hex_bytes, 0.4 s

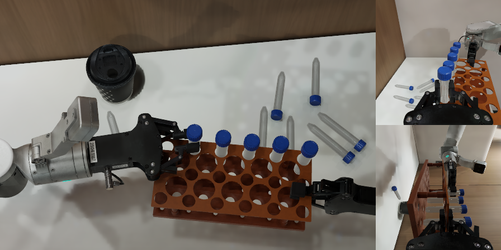R 153 747 245, -99 0 14, 0 -100 -1, 4. L 1 715 307, 99 1 17, 17 2 -99, 13. Camera 970, 0 91 42, 100 0 0

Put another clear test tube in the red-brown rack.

800800800800800800FFF7DA7FD8058117F28029F4
